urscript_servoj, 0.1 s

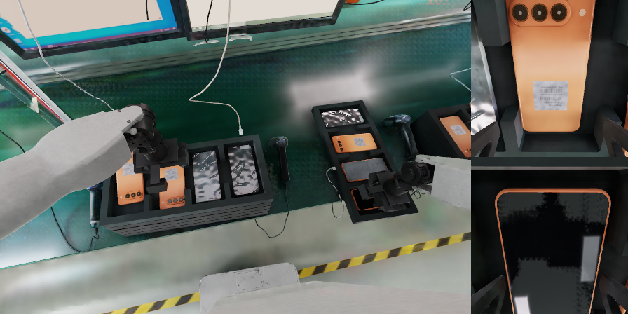R joints -24 -79 72 102 3 -21 43, 336 -461 20, 0 3 -100, 100 0 0, 83. L joints 54 59 -77 -112 -32 -35 77, 469 209 200, 1 0 -100, -1 100 0, 89. Torso joints -205. Base. Head -9 63. Camera 168 49 803, 45 -6 -89, -15 -99 -1
servoj([-0.4238, -1.3867, 1.2577, 1.7719, 0.0502, -0.3589, 0.7438]) # right
rq_move(19) # right
servoj([0.9506, 1.0216, -1.3500, -1.9587, -0.5527, -0.6110, 1.3513]) # left
rq_move(3) # left
set_torso([-0.205])
set_base([0.000, 0.000, 0.0000])
set_head([-0.1500, 1.1017])

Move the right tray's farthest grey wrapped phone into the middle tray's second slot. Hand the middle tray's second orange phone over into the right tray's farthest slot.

servoj([-0.4238, -1.3963, 1.2571, 1.7869, 0.0502, -0.3637, 0.7440]) # right
rq_move(0) # right
rq_move(0) # left
set_base([0.000, 0.000, 0.0003])
